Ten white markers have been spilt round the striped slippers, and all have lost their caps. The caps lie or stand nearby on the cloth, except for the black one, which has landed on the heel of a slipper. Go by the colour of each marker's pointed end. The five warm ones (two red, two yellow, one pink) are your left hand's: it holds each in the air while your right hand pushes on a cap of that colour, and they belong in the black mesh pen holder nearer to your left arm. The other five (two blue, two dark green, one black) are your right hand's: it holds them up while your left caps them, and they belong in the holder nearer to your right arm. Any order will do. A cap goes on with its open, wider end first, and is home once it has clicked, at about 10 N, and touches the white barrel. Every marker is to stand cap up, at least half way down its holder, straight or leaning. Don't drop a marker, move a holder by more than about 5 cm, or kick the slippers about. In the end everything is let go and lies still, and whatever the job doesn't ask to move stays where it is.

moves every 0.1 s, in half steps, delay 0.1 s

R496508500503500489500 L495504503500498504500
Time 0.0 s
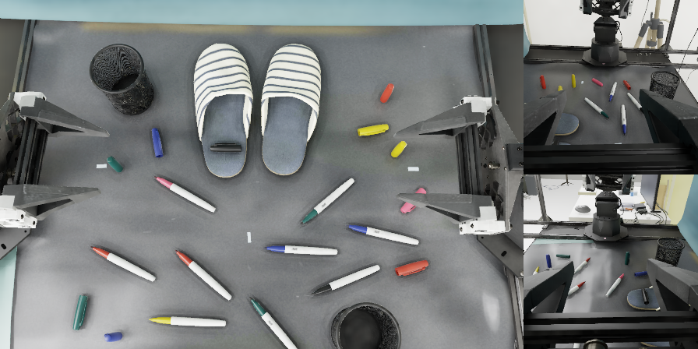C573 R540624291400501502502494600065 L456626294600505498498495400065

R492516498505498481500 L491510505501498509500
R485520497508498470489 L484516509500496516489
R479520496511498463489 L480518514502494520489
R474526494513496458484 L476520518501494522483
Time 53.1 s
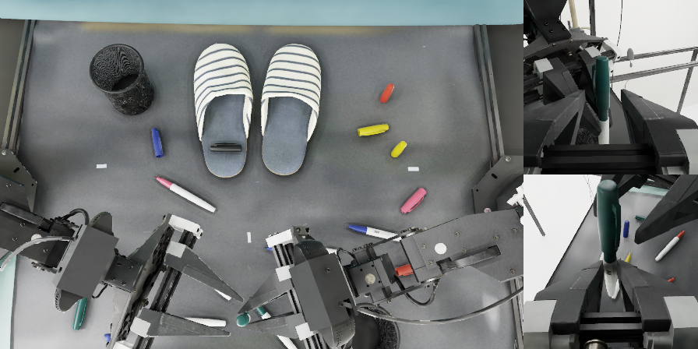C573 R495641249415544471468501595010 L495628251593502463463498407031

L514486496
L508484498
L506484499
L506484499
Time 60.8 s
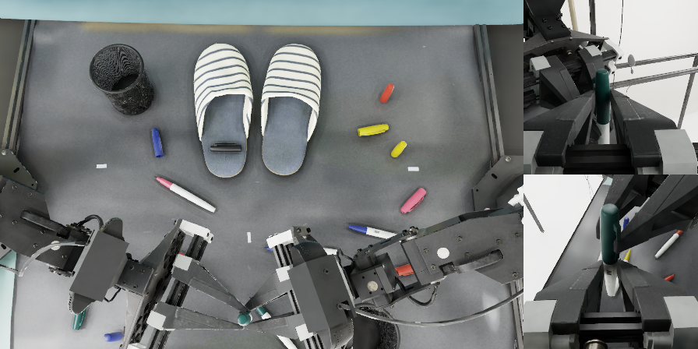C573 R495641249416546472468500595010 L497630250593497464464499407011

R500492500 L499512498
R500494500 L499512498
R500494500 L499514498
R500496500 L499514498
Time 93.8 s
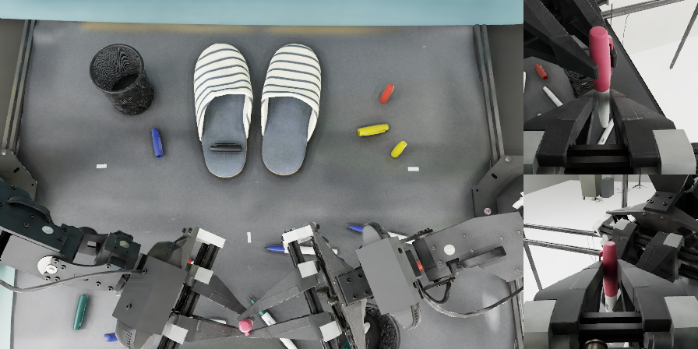C573 R495624248406501467467501594011 L498637248584542466463500407010

R499496498 L499508498
R499496498 L499508498
R499496498 L499508498
R499496498 L499506498
R499494498 L499508498
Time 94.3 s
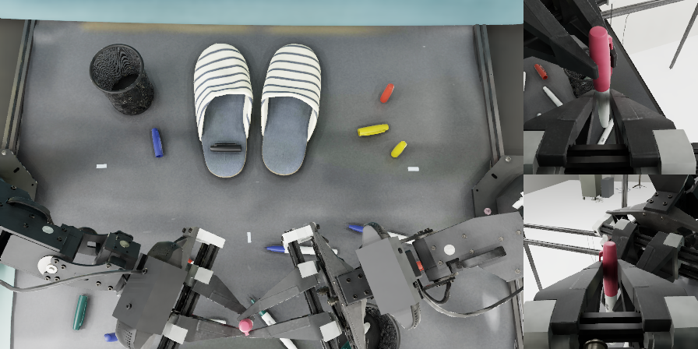C573 R495624248406501467467501594011 L498637248584542466463499407010

R499494498501500502518 L499508498
R499494498501500502518 L499504498
R499494498501500502514 L500504500
R499482498 L501504506
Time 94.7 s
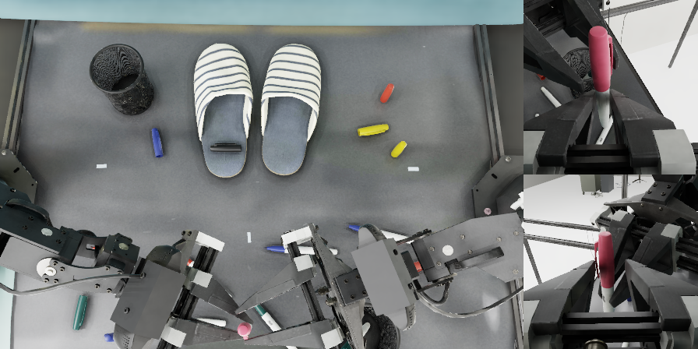C573 R495627248406503467467501595026 L497637247584542466462500407010

R499482498 L502504508
R499482498 L502504508
R501482497 L501502506
R507484500 L501504506
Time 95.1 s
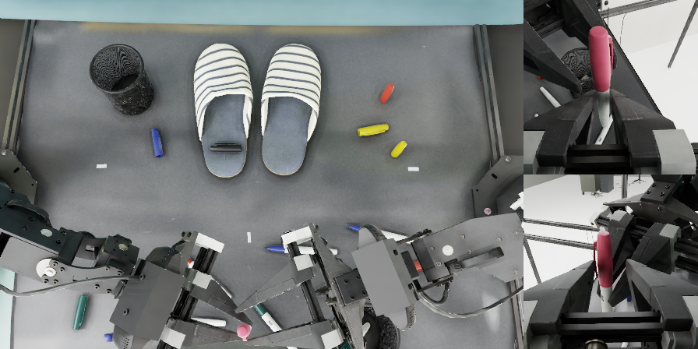C573 R495626248406503467467501595027 L497637247584542465462500408010

R516484504 L501504506
R529486511 L500504504
R541492515
R547502521504500491500 L489502518500498504491
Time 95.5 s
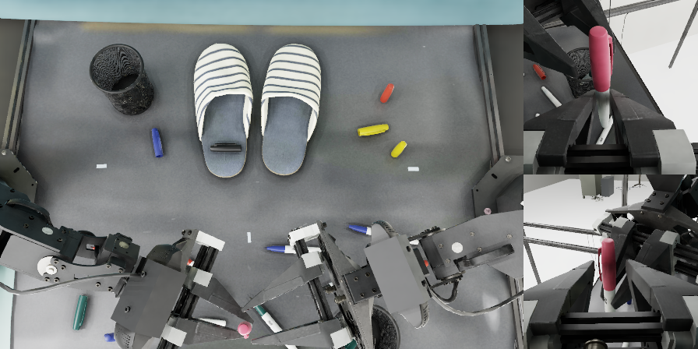C573 R498624249406501467467501594027 L498637248584542466463500407010

R551510524505502481500 L480500533501496506491
R540524530508504470500 L469498555500494504491
R524524521505504476500 L477494541
R510520513504502486500 L489494520
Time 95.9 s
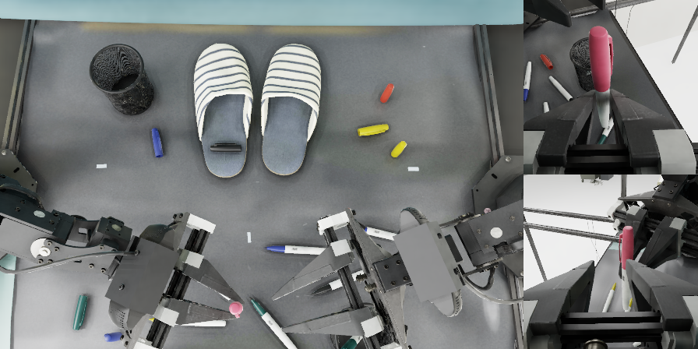C573 R505624251406511468467501595027 L495638254584545468465499407010

R503512510501502495500 L496494500
R502508511 L495496496
R502508511 L495496496
R501508509 L497494495
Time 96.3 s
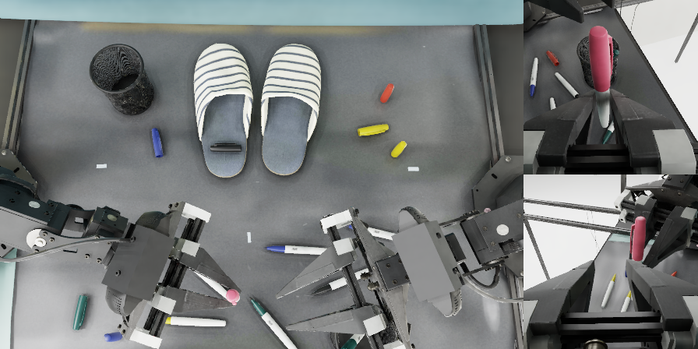C573 R506625252406514468468501595027 L494638256584545469465499406010

R500508507 L498496497
R499504503 L498498497
R501504502
L501496497
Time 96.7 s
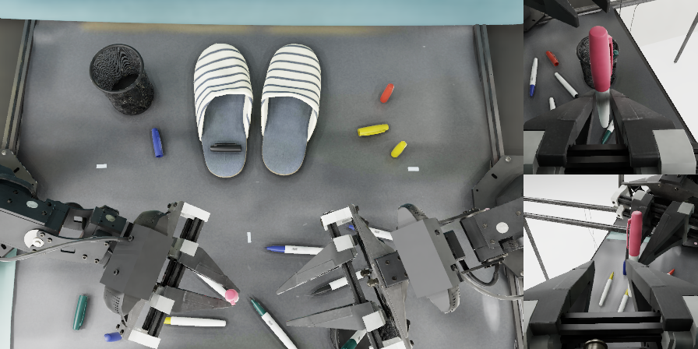C573 R506626253406515469468501595027 L494638256584545469465499406010

L498498497
hold
hold
hold
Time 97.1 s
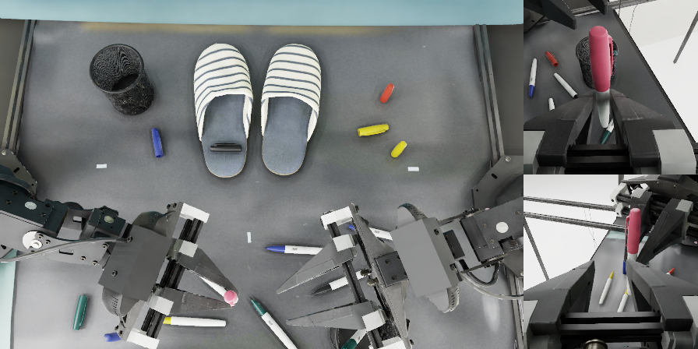C573 R506626253406515469468501595027 L494638256584545468465499406010

hold
hold
hold
hold
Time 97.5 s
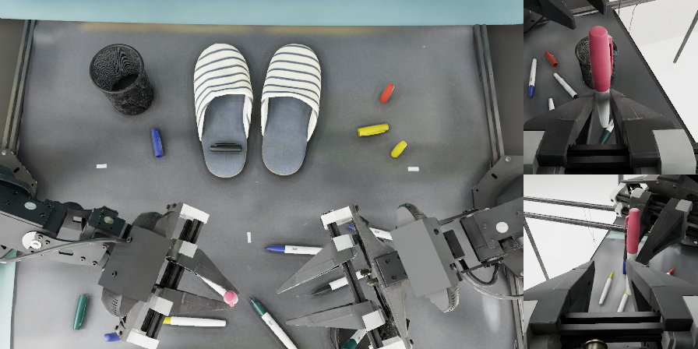C573 R506626253406515469468501595027 L494638256584545468465499406010

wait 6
R499510505501500490500 L490500515499500503491
R499518510505502481500 L481500532500500507491
R496524516506504471500 L470498556497496511491
R494522517507504468500 L468498576498492513491
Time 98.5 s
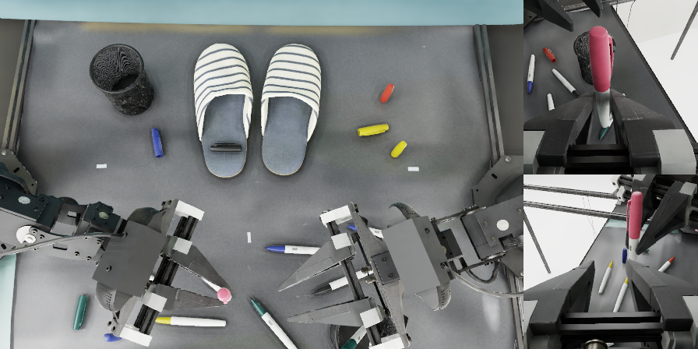C573 R506631254408526470469503595027 L490638259582547467465497407010

R493514516506504474500 L474500566499494510491
R491518517507504475505 L474502566502490508491
R491522517506504474505 L469504571501486509491
R489524518505504472500 L469504574503484510491
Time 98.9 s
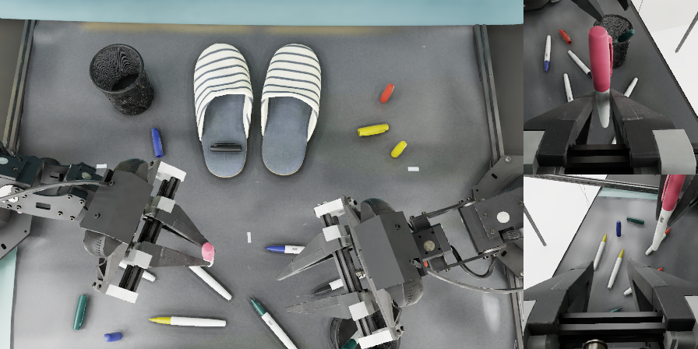C573 R506634257413541473472504596030 L486637269581551471469495405010

R491530517504506470500 L469504578503482510491
R491532517503506468500 L468506581503482510491
R491532517506506471500 L469506578503482510491
R489532518506504471500 L470508580502478511491
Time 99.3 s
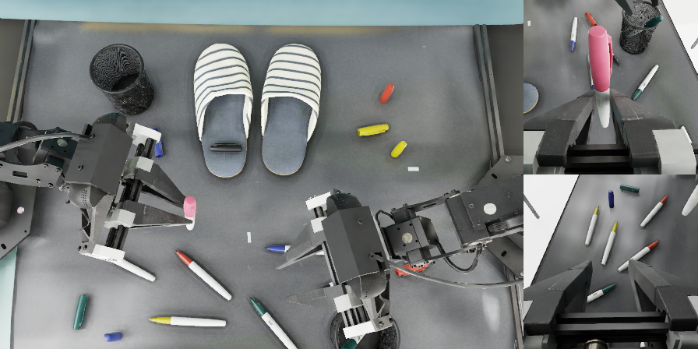C573 R506641261422559478477506597032 L479637283581556481481494402010

R489532518505504469500 L467508579503478512491
R492530518504506470500 L468508576503478512491
R491530517504506470500 L467510579502478511491
R491532517504506467500 L466510582502476511491
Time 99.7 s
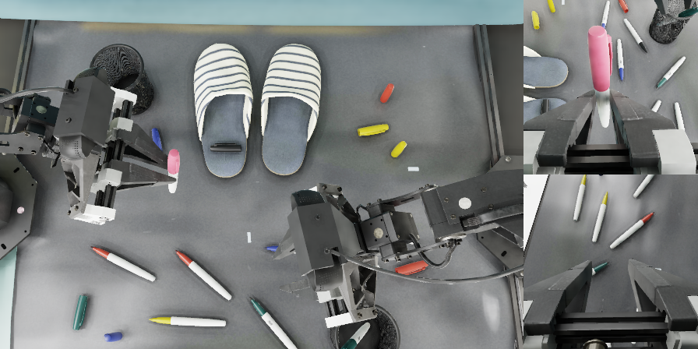C573 R506646263432571481480507598032 L474637294580560491493494400010

R493530516504504470500 L469510578500476512491
R493530516504506470500 L469512578498474513491
R493532516504506470500 L467514579498472513491
R493530516504504470500 L468512576499474510491
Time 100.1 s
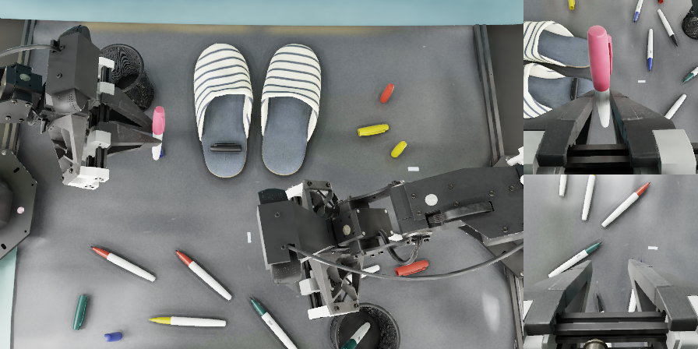C573 R506652266446583485485508599032 L469638307577564502508494400010

R493530516502504471500 L466512577499474510491
R494530517503506468500 L465514580497472511491
R495528515502506471500 L468516576495472512491
R495528515502506471500 L468514576495472512491
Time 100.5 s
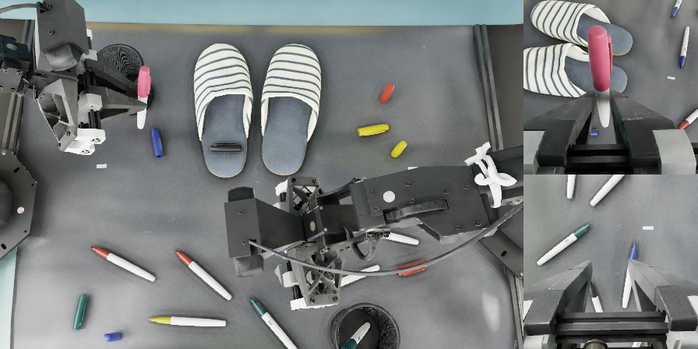C573 R506658269462592488489508599032 L463639320572568513524494403010

R495530512503506468500 L467512579495472512491
R495530512501506469500 L471512577497472511491
R496530514501506469500 L471512582497470511491
R496530514501506469500 L471512582499470510491
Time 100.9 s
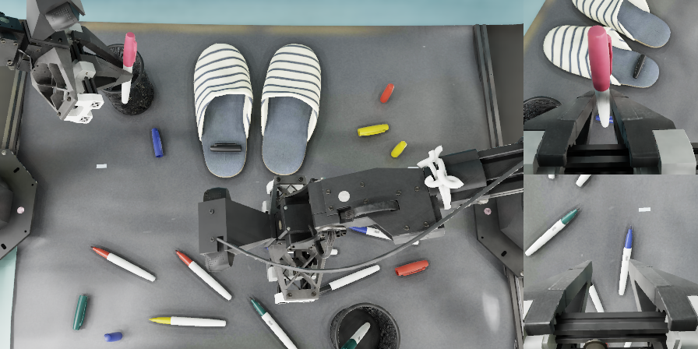C573 R506665272480597491494508599032 L456642332564573523540494409010

R498528513502506471500 L472514579499470510491
R499528510502506471500 L470524575500470512491
R499530510503506468500 L470534573498470513491
R499528510502506471500 L472536567500474512491
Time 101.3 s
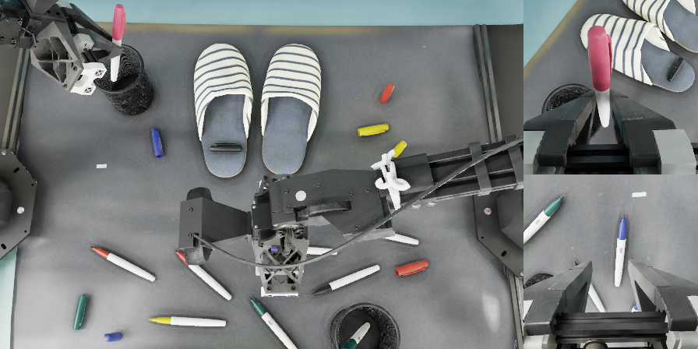C573 R507671274498600492500508600032 L451645344555577533556496417010

R500528512502506471500 L475552549501480509491
R499528510503504468500 L480570533501486509491
R501528509504504470500 L480580518499490510491
R501524506502504471500 L484578509498494508491
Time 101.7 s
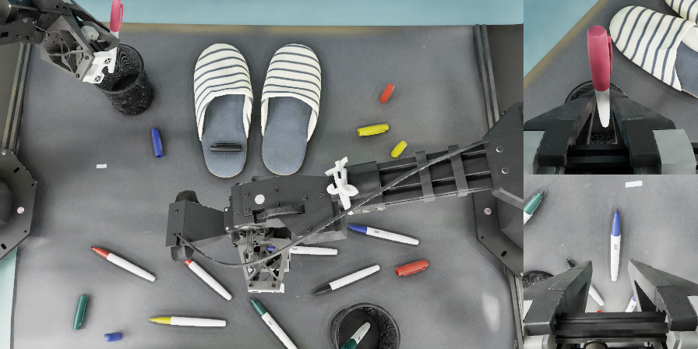C573 R507678276519598494504505600032 L447655351547579539566499425010

R500518504502504476500 L486572504499496505491
R500514504503504477500 L488562503
R500510504501502481500 L489554502
R499504503500502488500 L492538502
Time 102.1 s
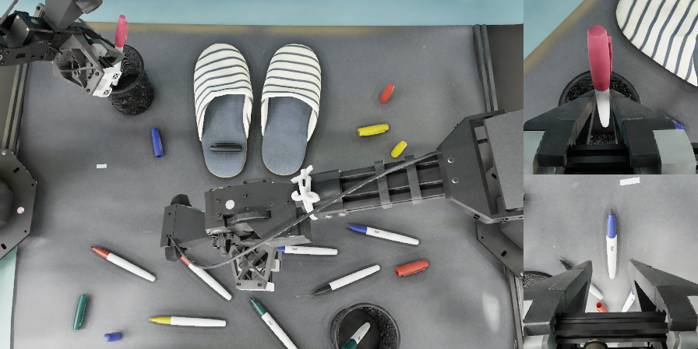C573 R508682277533594495507503600032 L445665351545580540566500425010

R499502503501502490500 L491534501
R498498501502502492500 L494532501
R500498500501500490500 L492532502
R502498499500500493500 L492528502
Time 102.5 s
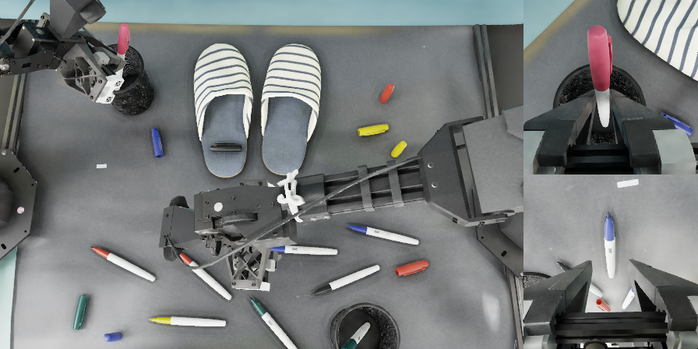C573 R508684277538592495508502600032 L445669350545579540567500425010

R502498499500500493500 L492528502
R500498500500500493500 L491530501
R499498498500500493500 L492528502
R499496498 L492520502
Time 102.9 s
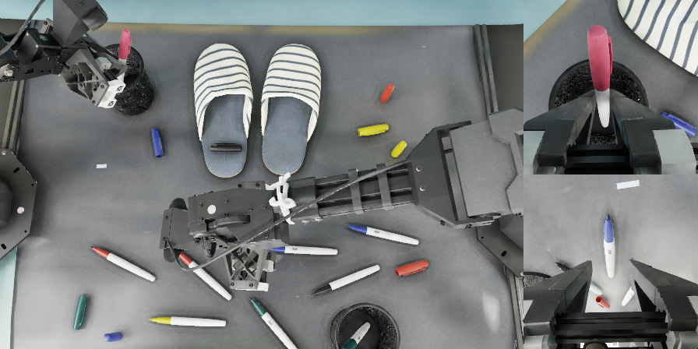C573 R509685277542591496508501600032 L445671350546579540567500425010

R497492499 L494516501
R497488499 L493512504
R498490501 L495512503
R497492499 L495512503
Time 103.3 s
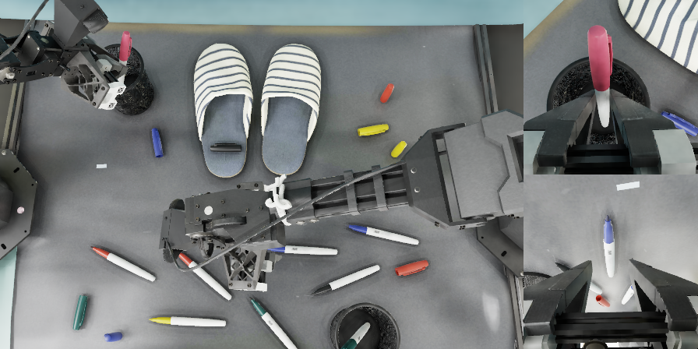C573 R508686277543590496508501600032 L445672350545579540567500425010

R499494498 L495512503
R500496500 L495508503
L497506502
L498504501
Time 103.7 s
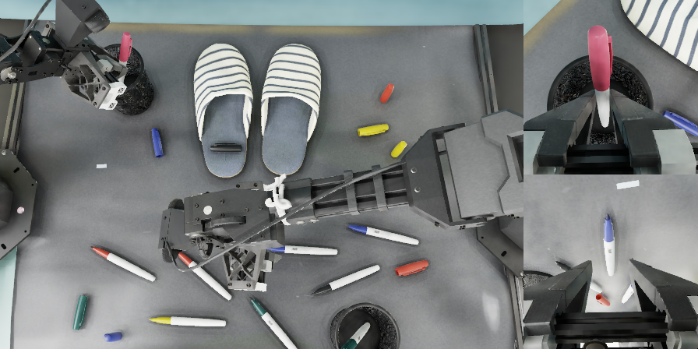C573 R508685277543590496508501600032 L444673350544580540567500426010

hold
hold
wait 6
L500498500500500500514
L500498500500500500512
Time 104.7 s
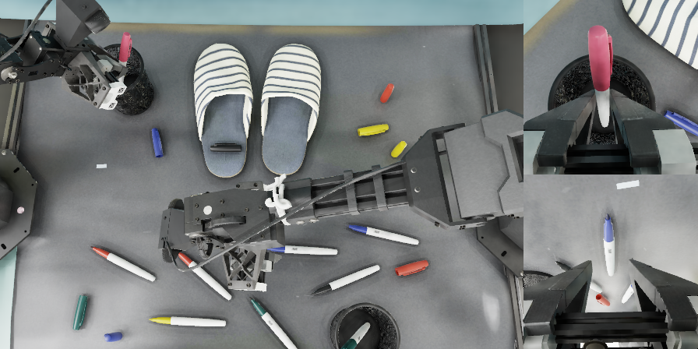C573 R508685277543590496508501600032 L444674350544580540567500426011

L500498500500500500509
hold
hold
hold
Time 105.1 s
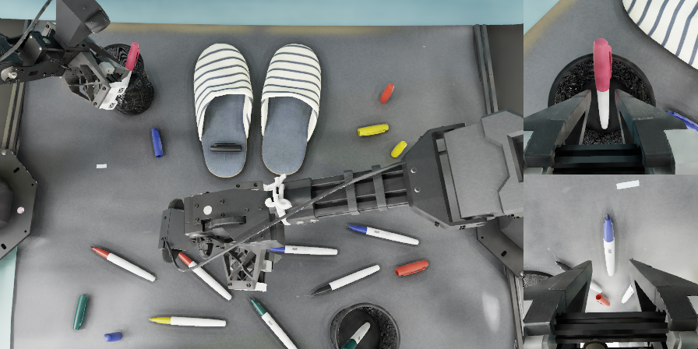C573 R508685277543590496508501600032 L444674350544581540567500426020

L495492496
L492482493
L489466488
L484456484
L482448480495494499500
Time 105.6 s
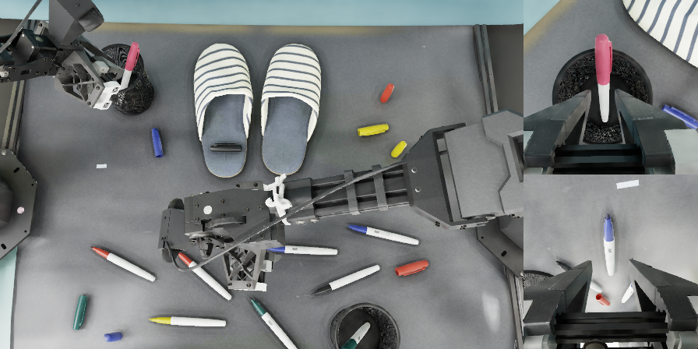C573 R508685277543590496508501600032 L442670349543581540568500426020

L481444479489486497500
L487442473481476495505
L494442466475470493505
L512466456473470497507
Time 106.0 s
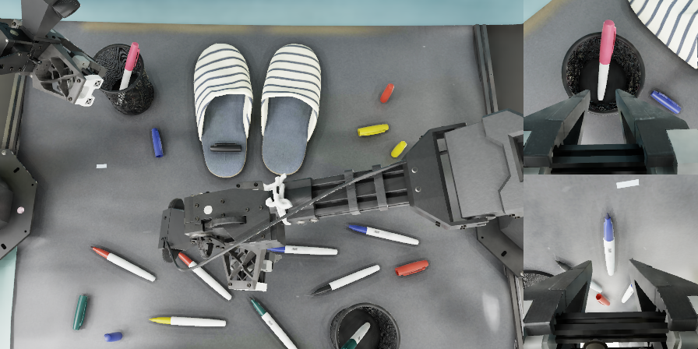C573 R508685277543590496508501600032 L438663344540584537576492435023

L527486450471470498505
L536506451471472503506
L538520455472470504500
L540530461475468505500
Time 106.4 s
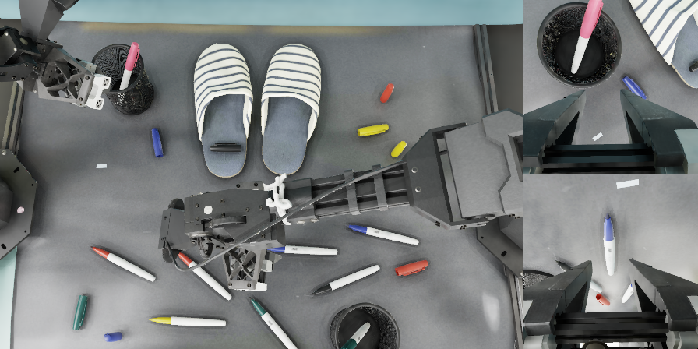C573 R508685277543590496508501600032 L441662335533591527589480458031

L541532463478466506500
L541536467481466507500
L539538468482464508500
L537540472484464509500
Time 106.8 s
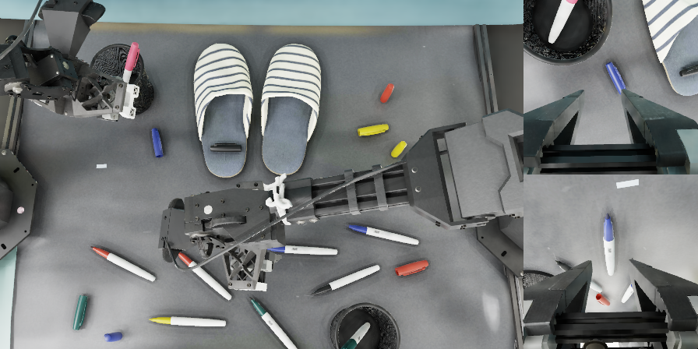C573 R508685277543590496508501600032 L447670328523595520597480484031

L533538477487466510500
L525528483492478507500
L521524488495480507500
L520520491497480506500
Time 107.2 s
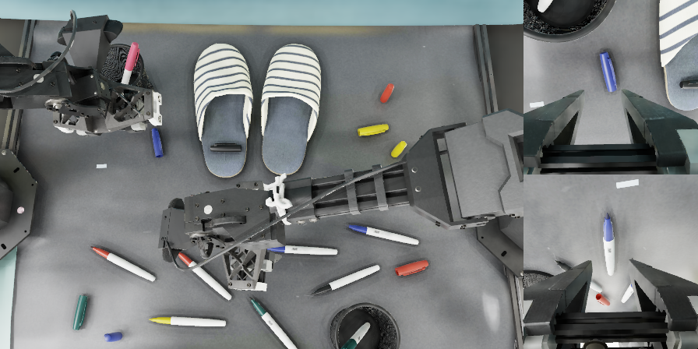C573 R508685277543590496508501600032 L451675325516597517599484502031

L518518492498480504500
L515516494498486504500
L512508497499492503500
L512508497499492503500
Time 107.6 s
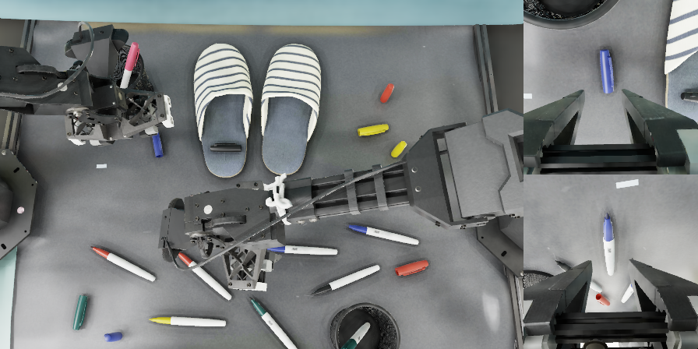C573 R508685277543590496508501600032 L452679324511598516598487515031

L510510497499490503500
L510510497499488503500
L510512497499488503500
L508506498500492500500
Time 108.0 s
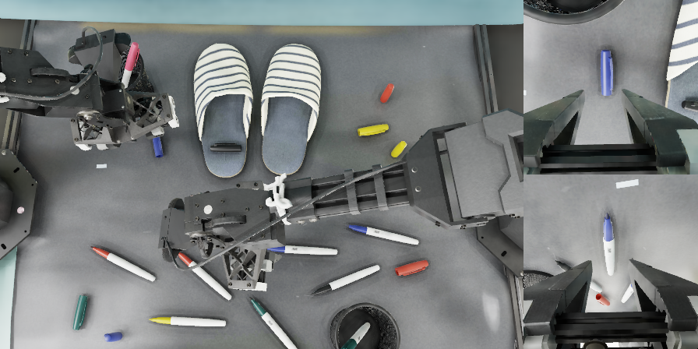C573 R508685277543590496508501600032 L453682323507598516597489522031

L506502499
L506498499
L504498500
L506496499
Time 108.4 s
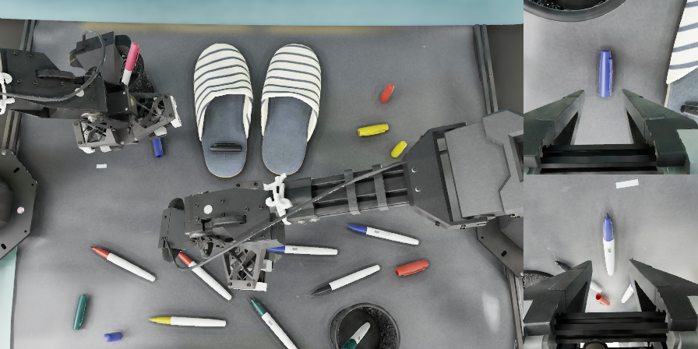C573 R508685277543590496508501600032 L453683323507599516596489525031

L504498500
L504496500
hold
hold
hold
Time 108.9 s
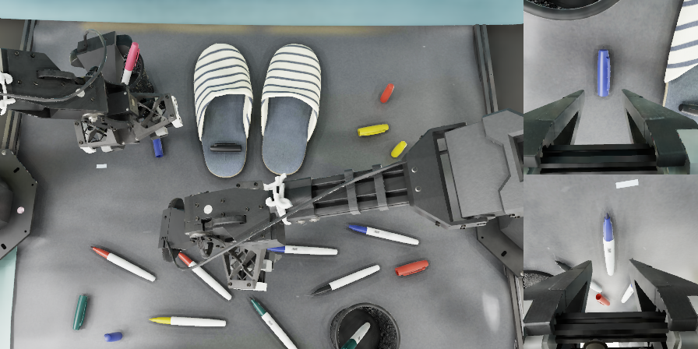C573 R508685277543590496508501600032 L454682323507598516596489525031

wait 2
R514518496 L501520495501502502500
R526532497 L502536492
R523532496 L502536492
R520528495 L497536495
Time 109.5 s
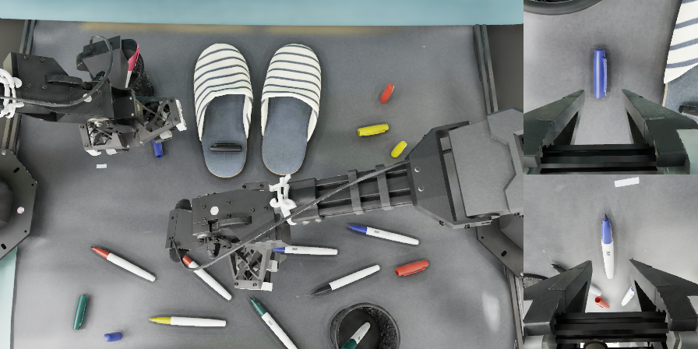C573 R511688277544590496509501600032 L455685323508598517596488524031

R518526494 L493534500
R518526494 L490532499
R515522494 L488528500
R512518493 L488524500
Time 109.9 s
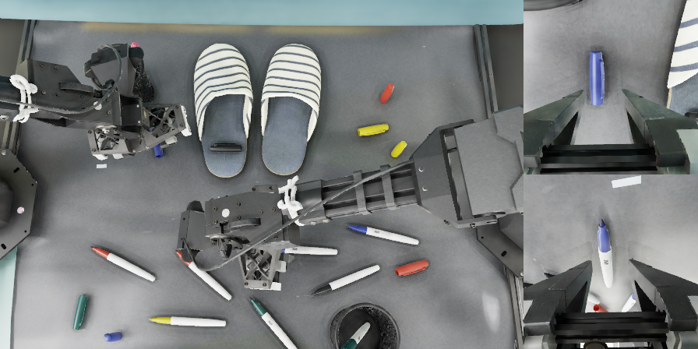C573 R514693278543590496509500600032 L456690323508598517597488523031

R510514494 L487520501
R508514493 L488520500
R507514492 L489522502
R507516492 L490524503
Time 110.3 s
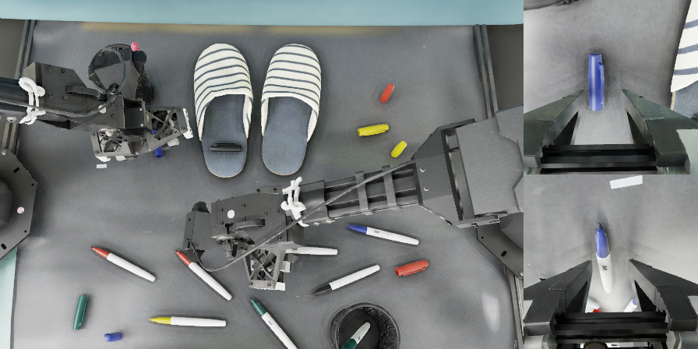C573 R515695278543590496509500600032 L457692323508598517597488523031

R505512493 L489518502
R505508493 L489512502
R502506492 L488508503
R502506492 L487506501
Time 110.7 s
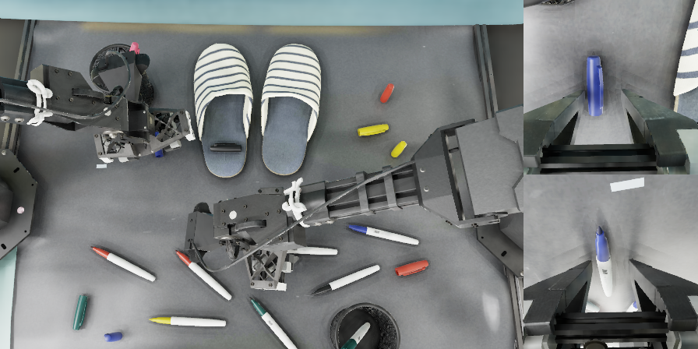C573 R516696278543590496509500600032 L457694323508598517597488522031

R503506494 L487506501
R502504496 L487506501
R501504497 L489504502
R502504499 L494502501
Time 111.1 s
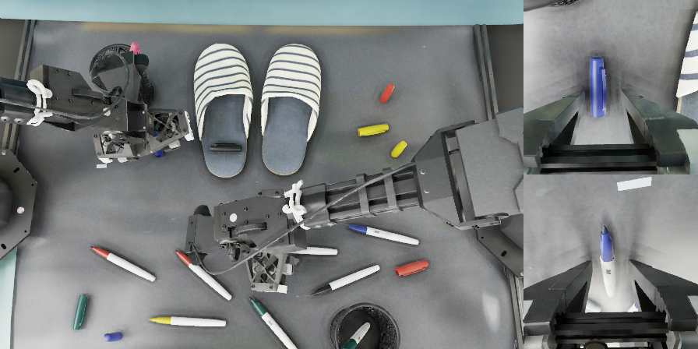C573 R516696277543590496509501600032 L456695323508598517597489523031

R502504499 L494502501
L494502501
R502504499 L494502501
R502504499 L494502501
L494502501
R502504499 L494502501
L494502501
L494502501
L494502501
R502502499500498500468 L494502501498500501468
R500502500500498500468 L494502501498500501468
R501504502500498500481 L496502500500500500482
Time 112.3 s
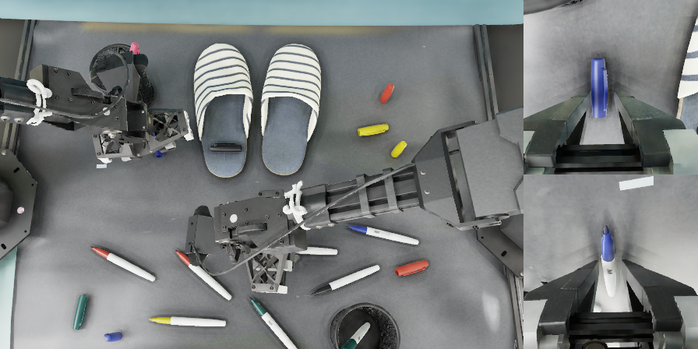C573 R516696277543590496509501600010 L456695323507598516597489523011

R500502500500500500491 L496500500500500500490
R500502500500500500491 L496500500500500500490
R501502502500500500491 L496502500501500502490
R500496500 L497490499
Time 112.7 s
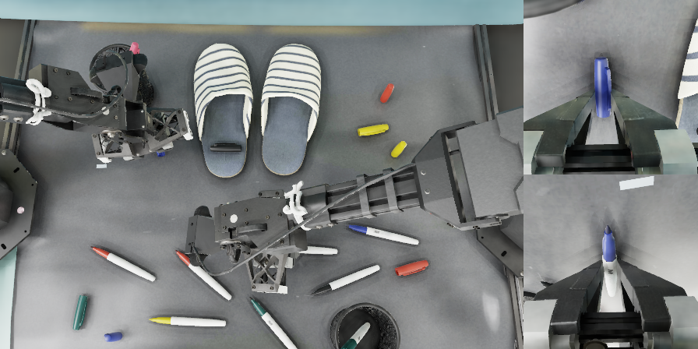C573 R516696277543590496508501600010 L456695323508598516597489523011

R501490502 L497478499
R500478500499498505491 L501458495504508495490
R498468501499498510491 L510440494506516487490
R496454498498496520491 L515430487509526479490
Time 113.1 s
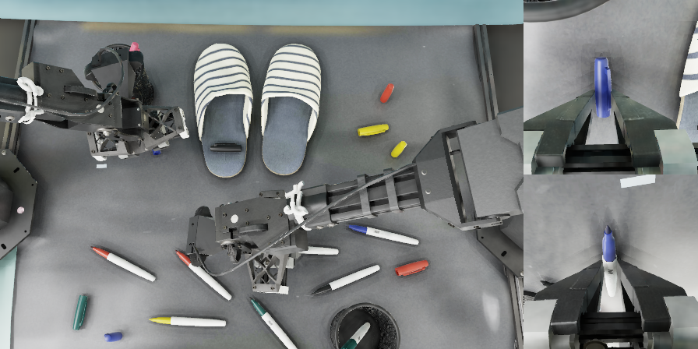C573 R517696276543590496508501600010 L455691323508598517597489522011

R490444499498496529491 L517426481511534475490
R488440500497496532491 L519424473513538471490
R488440500497496532491 L521426469513540471490
R490442499499494531491 L524428465514542473490
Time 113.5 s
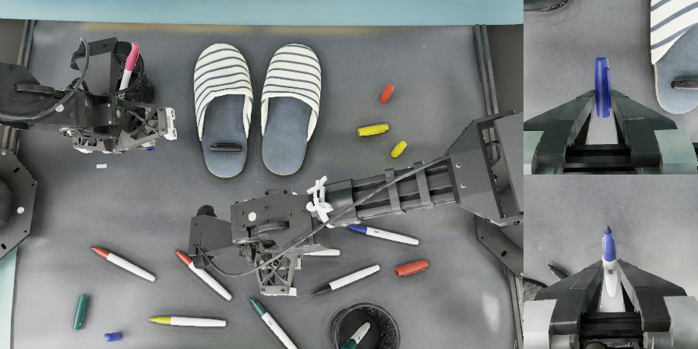C573 R516690275531595495505503600010 L456680321524595520597475503011

R489442497499494531491 L526430464514540473490
R491444496499494531491 L525432460514540473490
R490444494498494529491 L528432456514542473490
R488444495499494531491 L527436454515542475490
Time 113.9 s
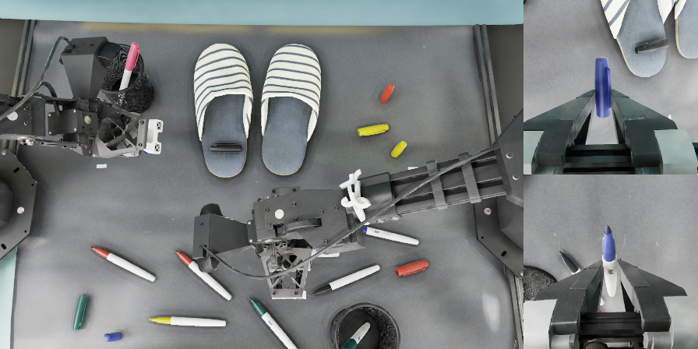C573 R515683274516599494502505600010 L458668315542588520590462478011

R490446494499494531491 L529436451515542475490
R489446493497494532491 L530438448517540474490
R488448491497492532491 L532438447516540472490
R486450492499492531491 L531440445516542472490
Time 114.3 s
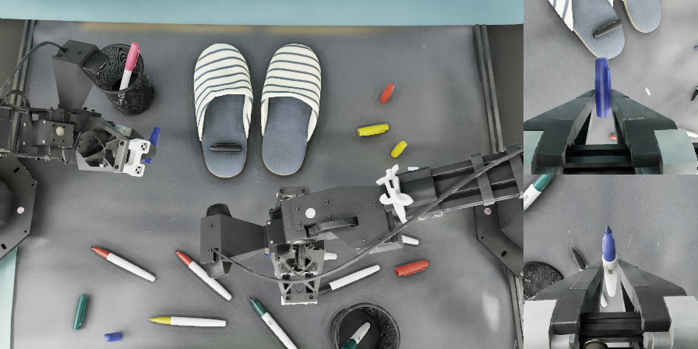C573 R514675271499600493496507600010 L462658307560578516574453452011

R487450489499492531491 L531440445516542472490
R486450487498492529491 L531442443516540472490
R486450487498492529491 L532442440516540472490
R486452487498494529491 L534444439518540471490
